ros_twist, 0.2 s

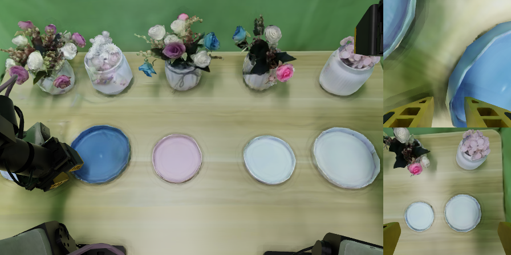R 274 -279 305, 46 -1 -89, -2 -100 1, 94. L 180 276 18, 16 -21 -97, 62 -74 26, 28. Camera -5 -4 575, 47 3 -88, 3 -100 -1

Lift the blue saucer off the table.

right_twist: {linear: {x: -0.011, y: 0.023, z: -0.002}, angular: {x: 0.09, y: -0.04, z: 0.00}}
right_gripper: {position: 0.094}
left_twist: {linear: {x: 0.003, y: -0.005, z: 0.001}, angular: {x: -0.04, y: -0.02, z: 0.01}}
left_gripper: {position: 0.000}
